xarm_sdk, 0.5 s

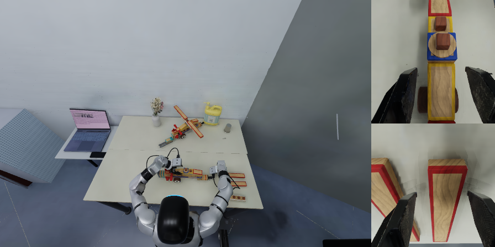R 334 -309 22, -2 -27 -96, 100 -3 -1, 51. L 311 2 152, -2 -71 -70, -100 1 1, 51. Camera -57 -44 1066, 65 2 -76, 3 -100 -1
right.set_servo_cartesian([333.5, -309.5, 21.9, -179.3, 15.5, 88.6])
right.set_gripper_position(525)
left.set_servo_cartesian([311.2, 2.1, 152.0, 179.4, -45.3, -90.4])
left.set_gripper_position(522)

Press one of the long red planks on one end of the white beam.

right.set_servo_cartesian([335.9, -308.7, 16.2, -179.7, 15.0, 88.4])
right.set_gripper_position(493)
left.set_servo_cartesian([311.2, 2.0, 151.9, 179.4, -45.3, -90.4])
left.set_gripper_position(528)
